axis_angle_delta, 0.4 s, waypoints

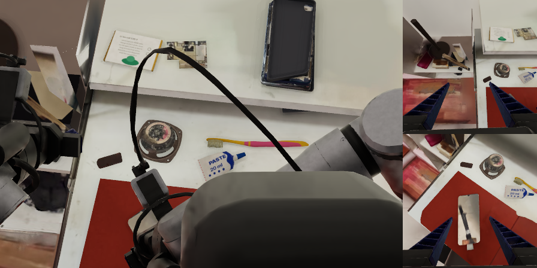R 307 86 56, 44 25 -87, 50 -87 0, 90. L 444 275 154, 67 -8 -74, -12 -99 0, 98. Camera -43 40 1071, 46 -1 -89, -3 -100 0

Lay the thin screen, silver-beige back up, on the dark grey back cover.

right position: -2.0 -0.5 -4.4; rotation: 0.25 -0.18 -0.95 0.6; gripper: 8.0
left position: 0.0 0.0 0.0; rotation: 0.68 0.06 0.73 0.1; gripper: 9.8
